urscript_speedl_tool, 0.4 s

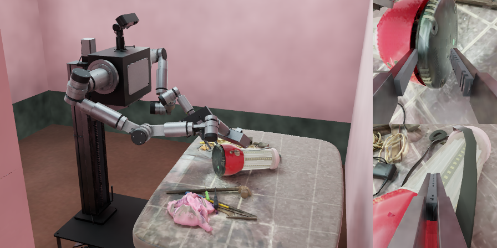R 268 729 1689, 54 63 56, 70 2 -71, 0. L 123 723 1695, 55 71 -44, -80 31 -51, 34. Camera 862, 0 34 94, 100 0 0

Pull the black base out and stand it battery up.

speedl(in_tool([-0.003, -0.001, 0.001, 0.00, 0.00, 0.00]), a=5) # right
rq_move(255) # right
speedl(in_tool([0.007, -0.005, -0.003, -0.32, 0.00, -0.01]), a=5) # left
rq_move(167) # left
